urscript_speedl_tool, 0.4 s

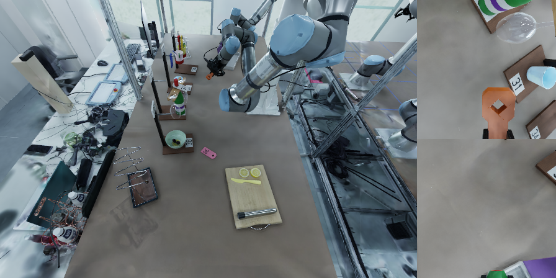R 172 828 1586, -20 94 -29, -71 7 70, 24. L 42 722 1090, -32 85 41, -73 -50 47, 22. Camera 996, 2 80 59, 100 -2 0

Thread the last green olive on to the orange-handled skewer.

speedl(in_tool([0.268, -0.187, 0.059, 0.25, -0.01, -0.12]), a=5) # right
rq_move(255) # right
speedl(in_tool([0.000, 0.000, 0.000, 0.00, 0.00, 0.00]), a=5) # left
rq_move(255) # left
